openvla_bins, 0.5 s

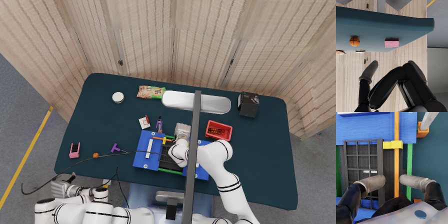R 38 140 1130, -28 55 79, 18 -77 61, 21, tips 14 96 116, 4 119 150, -8 77 94, -25 82 78, -43 75 77. L -528 330 1078, -12 -60 79, -99 10 -7, 59, tips 24 87 128, 44 136 145, 34 76 79, 51 74 70, 61 80 51. Camera 1205, 2 -46 -89

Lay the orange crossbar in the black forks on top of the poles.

128 134 140 128 128 128 50 128 128 128 128 128 128 128 128 128 128 128 128 128 128 128 128 128 128 128 128 128 166 128 128 128 128 128 128 128 128 128 128 128 128 128 128 128
